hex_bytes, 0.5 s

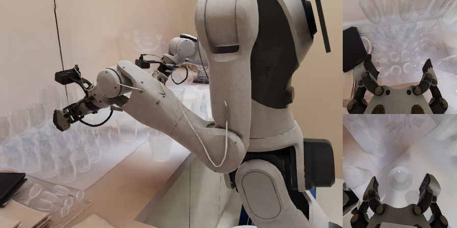R -107 380 1219, -60 74 -30, -45 0 89, 114. L -301 348 898, -68 59 43, 54 0 84, 121. Camera 509, 0 35 94, 100 1 0

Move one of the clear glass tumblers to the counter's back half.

71380D8E17FF80B7FC0F1800800800800800800000
